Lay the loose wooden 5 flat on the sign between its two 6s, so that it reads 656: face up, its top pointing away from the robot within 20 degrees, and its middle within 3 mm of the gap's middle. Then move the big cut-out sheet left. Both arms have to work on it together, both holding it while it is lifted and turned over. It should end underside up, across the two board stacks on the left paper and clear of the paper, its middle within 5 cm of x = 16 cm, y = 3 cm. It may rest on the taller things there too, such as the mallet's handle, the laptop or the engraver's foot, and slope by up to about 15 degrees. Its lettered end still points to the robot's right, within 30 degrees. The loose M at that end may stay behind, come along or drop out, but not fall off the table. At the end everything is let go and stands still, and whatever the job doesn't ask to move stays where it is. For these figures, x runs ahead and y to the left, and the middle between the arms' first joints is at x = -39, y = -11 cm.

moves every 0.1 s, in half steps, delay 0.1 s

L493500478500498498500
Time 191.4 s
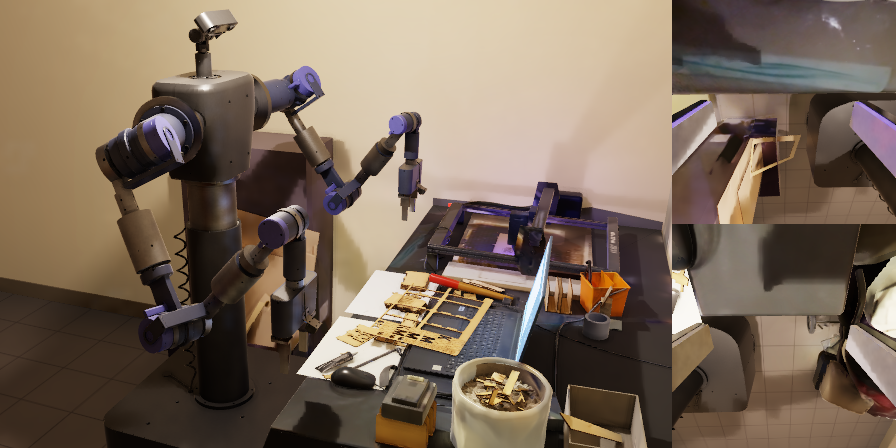C520 R477696576497600499465498406090e420680589 L560693800499600499465499406090e510680823

R498500504 L487500460
R498500504 L478502423498494494500
L471502395496492488500
L468504381496492486500
L470506377497488484500
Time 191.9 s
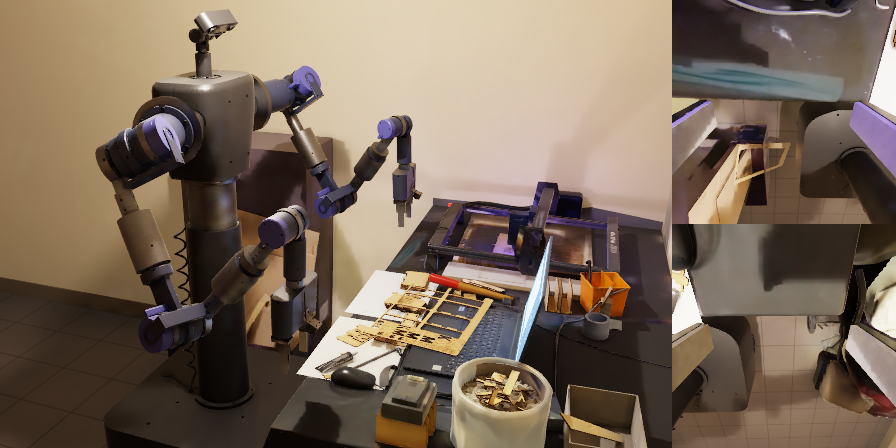C520 R477696576497600499465498406090e420680589 L554693777507600497470500405090e504681811

L472510377497488482500
L474512377497488482500
L478514377497488482500
L482514375497488482500
L486518375497488482500e491488464
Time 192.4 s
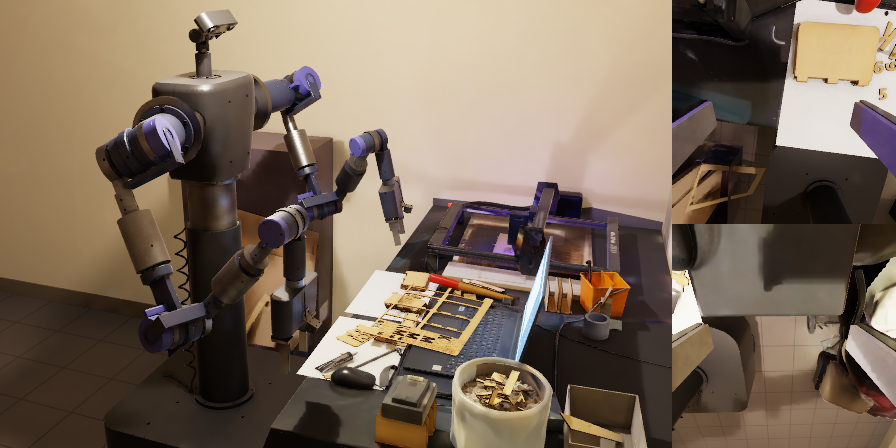C520 R477696576497600499465498406090e420680589 L549695746523597496480501402090e495681796

L490522378497488482500e505484468
L496524382498492486500
L498524382498492488500
L499520412498494492500
L500514444498496496500e536480487
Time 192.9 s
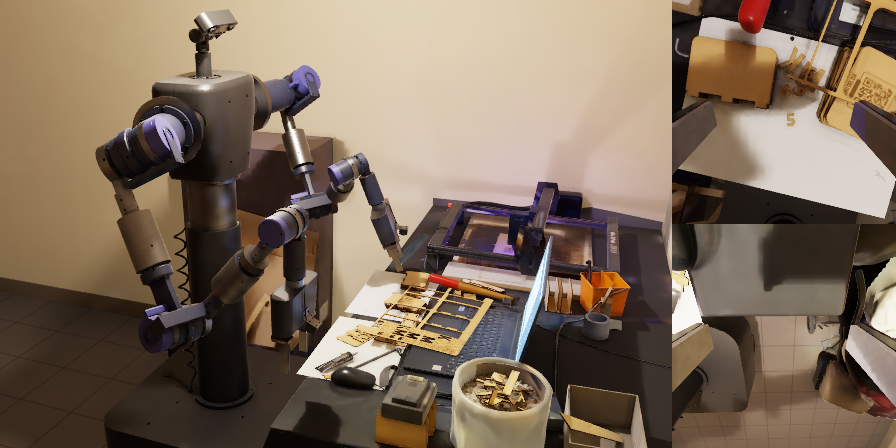C520 R477696576497600499465498406090e420680589 L546700713537593496489500401090e493677784

L503508476e540488503
L506504500
L502506504
L502506504
L502504502
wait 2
L492516512501500516460
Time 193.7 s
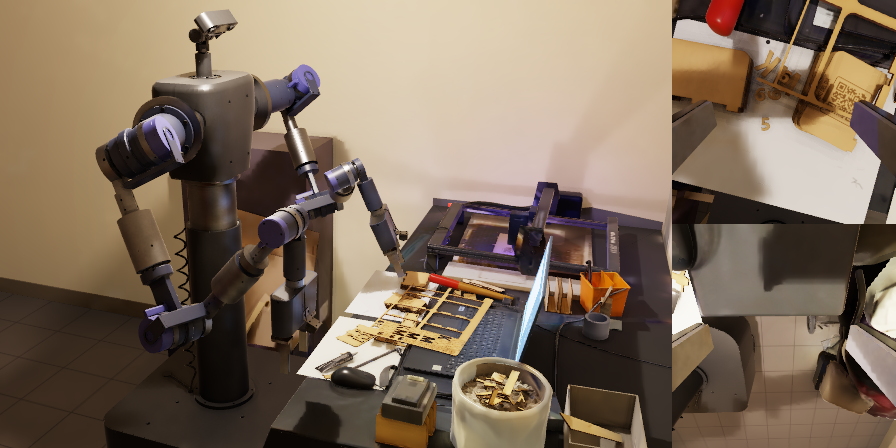C520 R477696576497600499465498406090e420680589 L546701708539592496491500400090e497674782

L483530521503500532460
L479548525504498550460e540484501
L479560525506498562471e558476502
L491554518503498536486
L498546506500498508495
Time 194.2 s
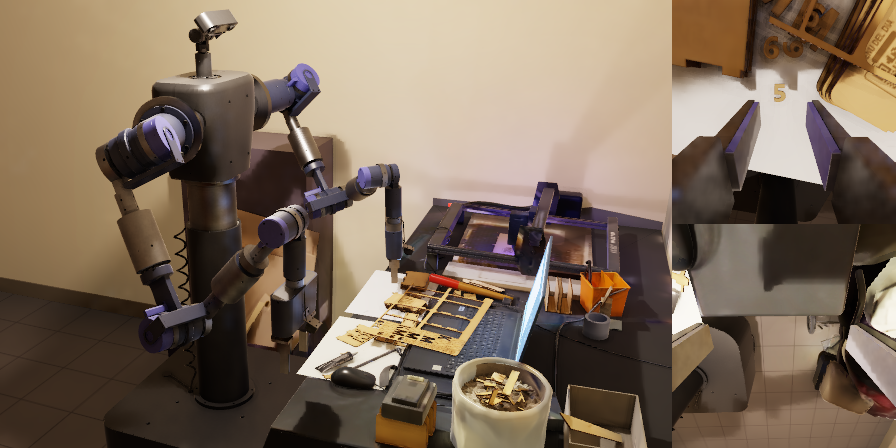C520 R477696576497600499465498406090e420680589 L542713713503600500492500400029e503672782

L496528504
L498508502e510500510
Le512498508
hold
hold
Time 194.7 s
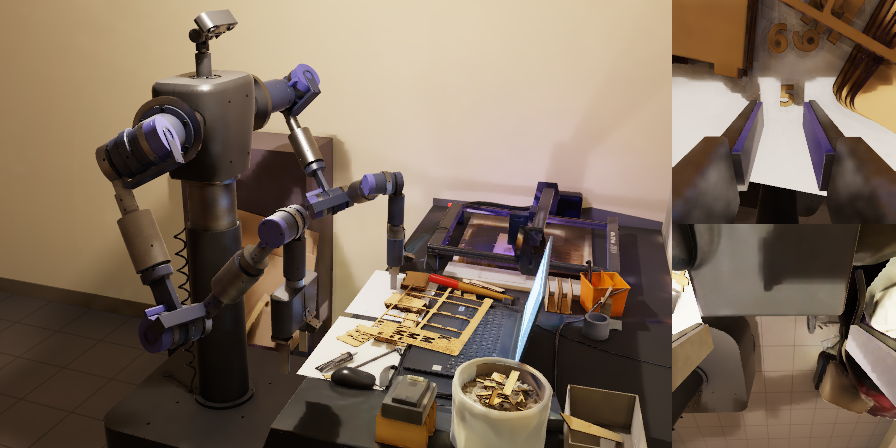C520 R477696576497600499465498406090e420680589 L541718714500600500492500400026e504672785

hold
L500510498
L500520496
L500520498
L500516500e518498515
L500512500e523496517
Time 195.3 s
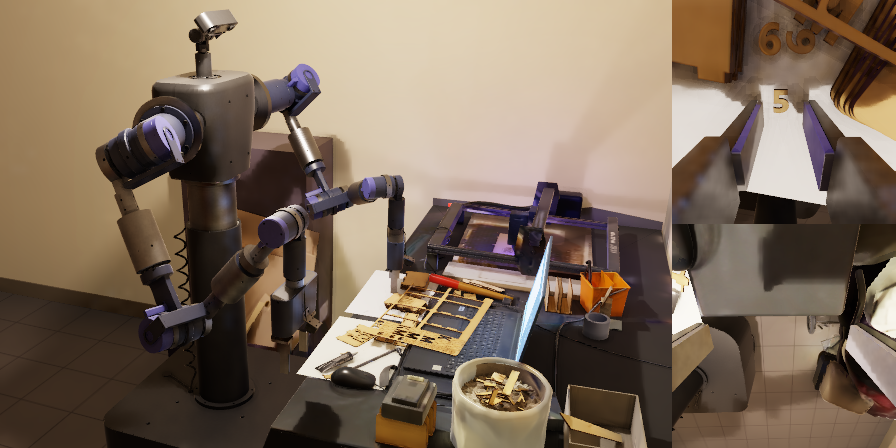C520 R477696576497600499465498406090e420680589 L541722713500600500492500400026e505673786

L502510502
L502508500
L500506500
L500504498500498500482e514496508
L500502498500500500483e514496508
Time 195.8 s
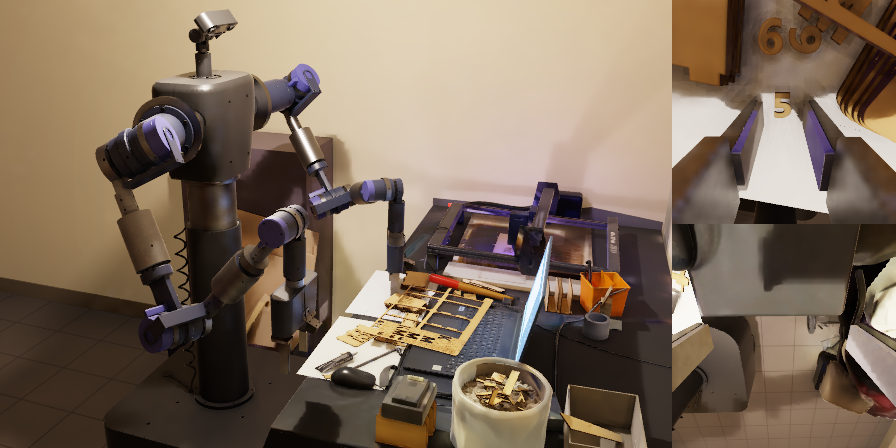C520 R477696576497600499465498406090e420680589 L542723713500600500493500400020e507672787

L502502500500502500495
L500506508
hold
hold
L496480502500500500505
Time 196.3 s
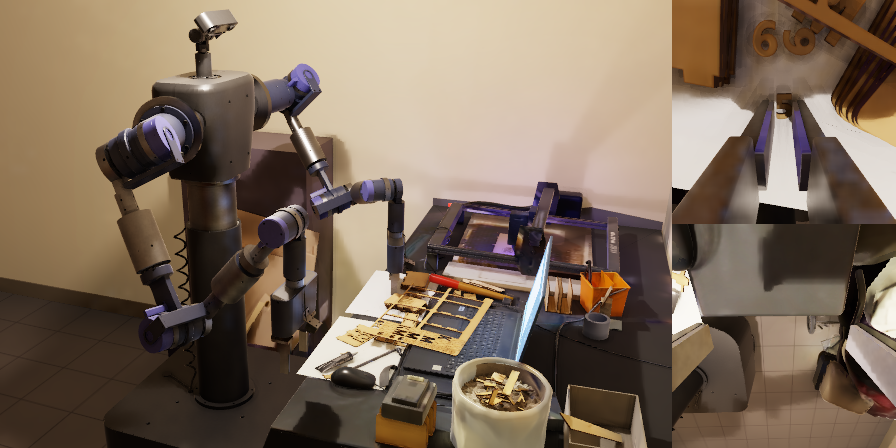C520 R477696576497600499465498406090e420680589 L542723713500600500493500400012e508672788

L490458504
L486452502
L486452502e520488501
L492474502e520490505
L500494502
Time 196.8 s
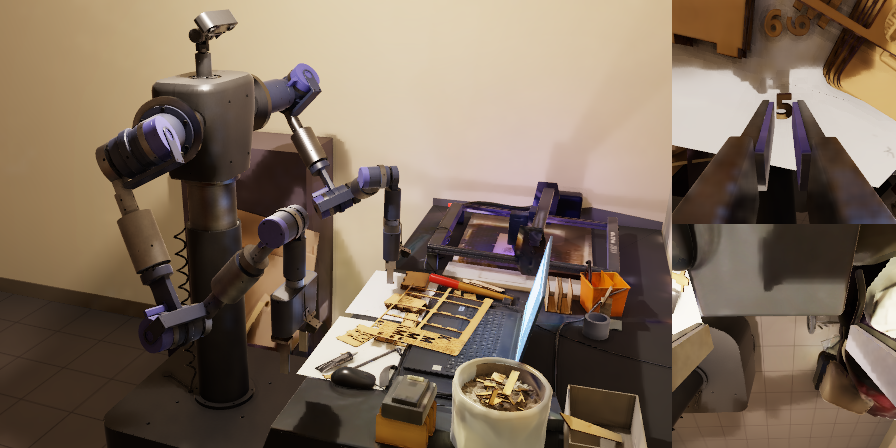C520 R477696576497600499465498406090e420680589 L539712713500600499492499400012e510670787

hold
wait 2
L495496484500502500500
L487490466500506498500
L472486435498516498500
L461484411496524498500
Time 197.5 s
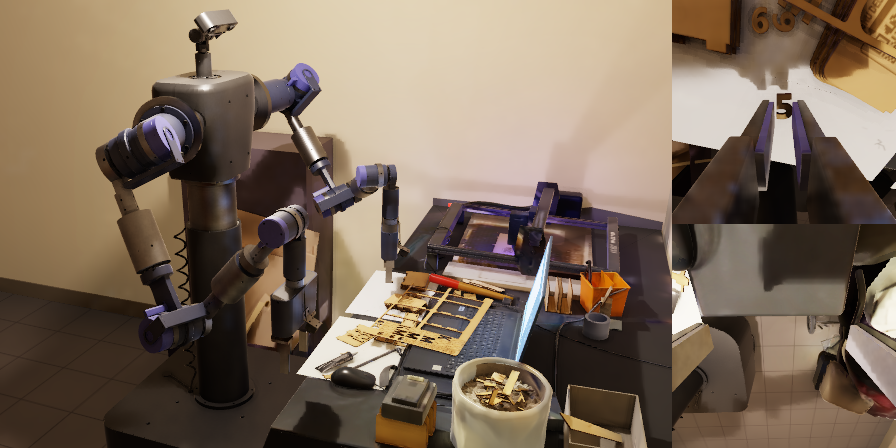C520 R477696576497600499465498406090e420680589 L537712709500600500489500401012e510668783

L455484399494530496500e510458446
L453486394494536494500e512452446
L453488394494538494500
L451490394494538496500
L449496394494534496500
